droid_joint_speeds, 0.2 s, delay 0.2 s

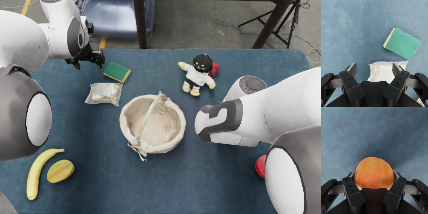R joints 13 12 -10 -154 9 167 67, 408 -245 37, 2 0 -100, -89 46 -1, 68. L joints -7 27 9 -111 -6 138 -41, 620 276 113, 0 1 -100, 3 -100 -1, 76. Camera 120 -20 859, 41 1 -91, 2 -100 -1

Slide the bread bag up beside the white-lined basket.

[0.04, 0.01, -0.04, 0.01, -0.05, -0.03, 0.03, 0.67, 0.00, -0.01, 0.00, 0.00, 0.00, 0.00, 0.00, 0.11]
